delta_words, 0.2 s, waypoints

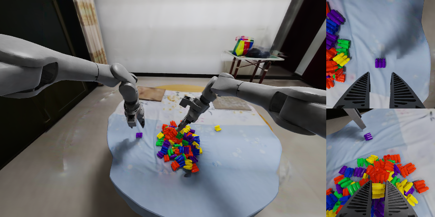R 97 573 592, -46 89 8, 33 9 94, 36. L -161 562 598, -4 96 28, -100 -3 -5, 57. Base. Camera 664, 0 58 81, 100 0 0

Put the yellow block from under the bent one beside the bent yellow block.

R right 1 up 2 near 1 tipaway 0 close 36 L right 5 near 5 tipnear 1 ccw 1 close 37 B500500500
